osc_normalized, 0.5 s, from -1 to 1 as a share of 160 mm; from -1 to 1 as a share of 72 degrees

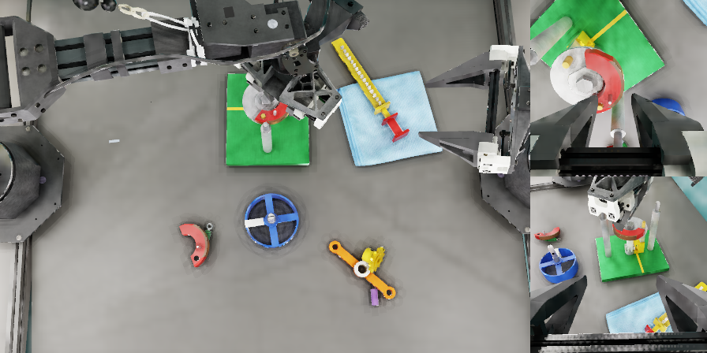R 48 -220 227, 17 92 -36, 98 -19 -1, 62. L 95 -29 142, 0 2 -100, -64 -77 -1, 30. Camera -152 -14 805, 20 2 -98, -1 -100 -3

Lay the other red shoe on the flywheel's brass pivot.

[0.000, 0.000, 0.000, 0.000, 0.000, 0.000, -0.98, -0.069, 0.044, 0.058, -0.013, -0.001, -0.075, 0.08]
